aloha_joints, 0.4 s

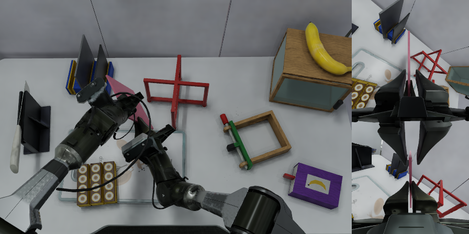R joints 63 128 -71 49 -52 -53, 369 122 156, 89 42 -15, 45 -80 40, 5. L joints -27 90 -67 20 37 -73, 392 156 208, 58 -8 -81, 44 -81 39, 23. Camera 5 4 999, 41 2 -91, 2 -100 -2
[-0.464, 1.569, -1.172, 0.353, 0.642, -1.279, 0.23, 1.108, 2.239, -1.238, 0.855, -0.915, -0.919, 0.05]

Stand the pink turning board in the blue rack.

[-0.458, 1.569, -1.158, 0.365, 0.624, -1.285, 0.00, 1.108, 2.237, -1.237, 0.856, -0.917, -0.914, 0.00]
